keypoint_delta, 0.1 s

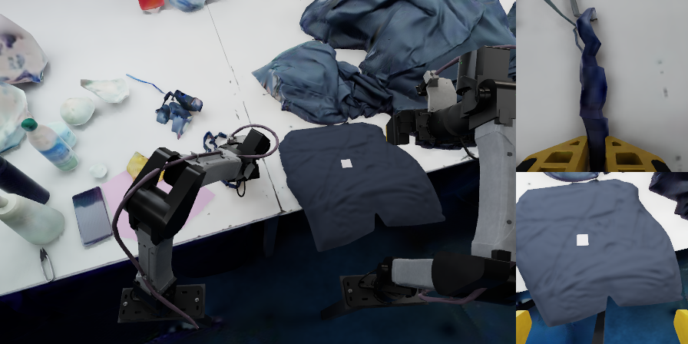R 344 541 400, -4 89 45, 100 2 5, 94. L -56 835 475, -9 88 47, 99 2 15, 9. Camera 849, 0 87 49, 100 0 0

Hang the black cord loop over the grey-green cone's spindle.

R500500500500500500500500500 L491450496489497503507499504
